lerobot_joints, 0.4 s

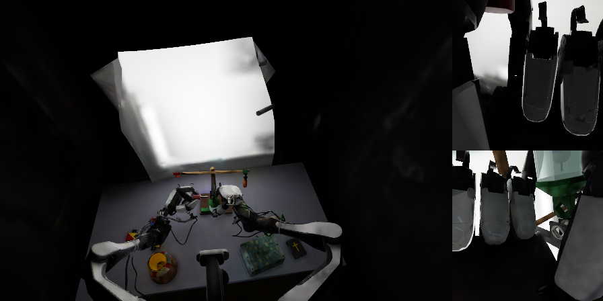R joints -17 -66 49 89 42 -116, 466 -4 177, 6 91 -40, -100 6 -2, 45, tips 43 102 67, 45 31 75, 27 72 3, 40 72 -13, 54 69 -27. L joints 49 -71 76 -10 -68 -18, 468 73 252, -7 -86 51, 100 -8 0, 19, tips 30 -85 66, 28 -39 68, 28 -67 7, 43 -64 -4, 59 -60 -15. Camera -71 -33 1175, 65 -4 -76, -9 -100 -3
{"right_j1.pos": -17.5, "right_j2.pos": -65.8, "right_j3.pos": 49.2, "right_j4.pos": 88.6, "right_j5.pos": 41.9, "right_j6.pos": -116.0, "right_grip.pos": 48, "right_thumb_x.pos": 42.8, "right_thumb_y.pos": 101.9, "right_thumb_z.pos": 67.2, "right_index_x.pos": 45.2, "right_index_y.pos": 31.3, "right_index_z.pos": 74.8, "right_middle_x.pos": 27.1, "right_middle_y.pos": 71.9, "right_middle_z.pos": 3.0, "right_ring_x.pos": 40.3, "right_ring_y.pos": 72.1, "right_ring_z.pos": -12.5, "right_little_x.pos": 53.5, "right_little_y.pos": 69.0, "right_little_z.pos": -27.0, "left_j1.pos": 48.6, "left_j2.pos": -70.7, "left_j3.pos": 75.5, "left_j4.pos": -10.2, "left_j5.pos": -67.6, "left_j6.pos": -18.3, "left_grip.pos": 20, "left_thumb_x.pos": 29.5, "left_thumb_y.pos": -85.5, "left_thumb_z.pos": 65.7, "left_index_x.pos": 28.2, "left_index_y.pos": -39.1, "left_index_z.pos": 67.9, "left_middle_x.pos": 27.6, "left_middle_y.pos": -67.2, "left_middle_z.pos": 6.7, "left_ring_x.pos": 42.8, "left_ring_y.pos": -63.9, "left_ring_z.pos": -4.4, "left_little_x.pos": 59.3, "left_little_y.pos": -59.8, "left_little_z.pos": -14.6}

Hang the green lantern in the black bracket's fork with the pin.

{"right_j1.pos": -15.4, "right_j2.pos": -65.0, "right_j3.pos": 48.8, "right_j4.pos": 91.5, "right_j5.pos": 40.9, "right_j6.pos": -118.9, "right_grip.pos": 29, "right_thumb_x.pos": 42.8, "right_thumb_y.pos": 102.0, "right_thumb_z.pos": 67.2, "right_index_x.pos": 45.2, "right_index_y.pos": 31.2, "right_index_z.pos": 74.8, "right_middle_x.pos": 27.1, "right_middle_y.pos": 71.9, "right_middle_z.pos": 3.0, "right_ring_x.pos": 40.3, "right_ring_y.pos": 72.1, "right_ring_z.pos": -12.5, "right_little_x.pos": 53.5, "right_little_y.pos": 69.0, "right_little_z.pos": -27.1, "left_j1.pos": 48.6, "left_j2.pos": -70.7, "left_j3.pos": 75.5, "left_j4.pos": -10.2, "left_j5.pos": -67.6, "left_j6.pos": -18.3, "left_grip.pos": 0, "left_thumb_x.pos": 29.7, "left_thumb_y.pos": -85.7, "left_thumb_z.pos": 65.7, "left_index_x.pos": 28.2, "left_index_y.pos": -38.9, "left_index_z.pos": 68.0, "left_middle_x.pos": 27.6, "left_middle_y.pos": -67.2, "left_middle_z.pos": 6.7, "left_ring_x.pos": 42.8, "left_ring_y.pos": -63.9, "left_ring_z.pos": -4.4, "left_little_x.pos": 59.3, "left_little_y.pos": -59.8, "left_little_z.pos": -14.6}
